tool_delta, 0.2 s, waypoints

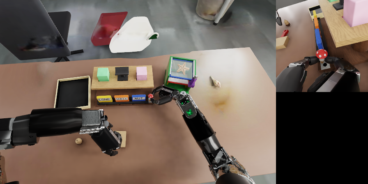R 65 617 293, -89 45 0, 10 20 97, 11, tips 15 33 146, 1 65 142, -6 34 78, -21 38 75, -39 42 75. L -98 584 95, 33 94 10, 29 1 -96, 91, tips -46 -14 140, -36 99 135, -20 31 71, -5 35 68, 12 40 69. Camera 667, 0 89 46, 100 0 0

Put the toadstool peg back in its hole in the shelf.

R500500500500500500489t500499500i500500500m500500500 L500500500500500500505t500500500i500500500m500500500l500500500
